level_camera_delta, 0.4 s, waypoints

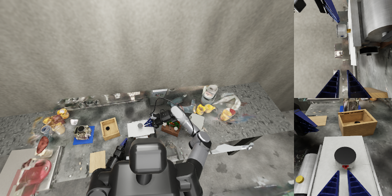R -28 1028 534, -89 44 -15, -17 1 99, 16. L -173 1043 419, 44 1 90, -3 100 0, 15. Camera 1155, -1 78 62, 100 1 0

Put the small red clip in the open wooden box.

R482512502501499500500 L500500500500500500501
